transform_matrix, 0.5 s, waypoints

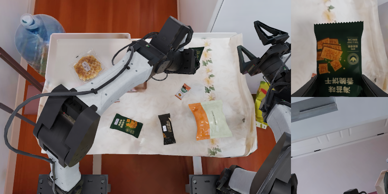R 391 -278 210, 90 42 -9, -17 16 -97, 97. L 354 -123 121, 24 -58 -78, -27 -81 53, 47. Camera 1 1 864, 32 1 -95, 0 -100 -1
right matrix: 0.399 -0.168 0.902 0.391 -0.892 0.157 0.424 -0.278 -0.213 -0.973 -0.087 0.210; gripper: 0.097
left matrix: 0.933 -0.268 0.239 0.354 -0.082 -0.807 -0.585 -0.123 0.350 0.526 -0.775 0.121; gripper: 0.047

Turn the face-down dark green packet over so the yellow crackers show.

right matrix: 0.358 -0.201 0.912 0.392 -0.899 0.189 0.395 -0.287 -0.251 -0.961 -0.113 0.197; gripper: 0.098
left matrix: 0.828 -0.432 0.358 0.384 -0.290 -0.876 -0.386 -0.162 0.480 0.216 -0.850 0.099; gripper: 0.042
